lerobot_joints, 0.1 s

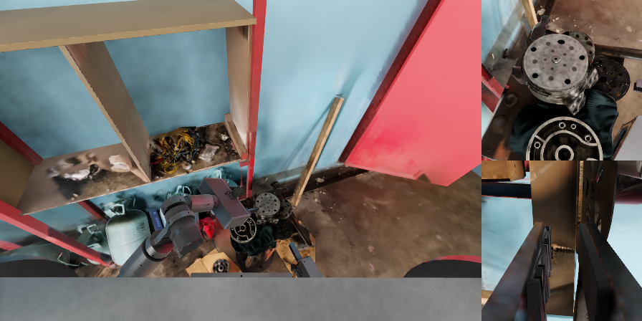R joints 78 -83 -106 -45 19 -51 -105, 330 -230 -3, 93 34 -11, 10 4 99, 14. L joints 75 108 -45 -102 11 84 -5, 406 -20 300, 43 -61 -67, -82 -57 0, 96. Torso joints 43. Base. Camera 61 -1 929, 64 0 -77, 0 -100 0
{"right_j1.pos": 77.5, "right_j2.pos": -83.4, "right_j3.pos": -106.3, "right_j4.pos": -44.6, "right_j5.pos": 19.3, "right_j6.pos": -51.0, "right_j7.pos": -104.7, "right_grip.pos": 14, "left_j1.pos": 75.1, "left_j2.pos": 108.1, "left_j3.pos": -44.7, "left_j4.pos": -102.3, "left_j5.pos": 11.3, "left_j6.pos": 84.0, "left_j7.pos": -4.7, "left_grip.pos": 100, "t1.pos": 43.2, "forward.pos": 0.0, "left.pos": 0.0, "turn_left.pos": 0.0}

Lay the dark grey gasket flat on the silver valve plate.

{"right_j1.pos": 73.9, "right_j2.pos": -82.5, "right_j3.pos": -106.7, "right_j4.pos": -53.5, "right_j5.pos": 22.1, "right_j6.pos": -43.2, "right_j7.pos": -107.5, "right_grip.pos": 14, "left_j1.pos": 75.1, "left_j2.pos": 108.1, "left_j3.pos": -44.7, "left_j4.pos": -102.3, "left_j5.pos": 11.3, "left_j6.pos": 84.0, "left_j7.pos": -4.7, "left_grip.pos": 99, "t1.pos": 43.2, "forward.pos": -0.1, "left.pos": 0.1, "turn_left.pos": 0.0}
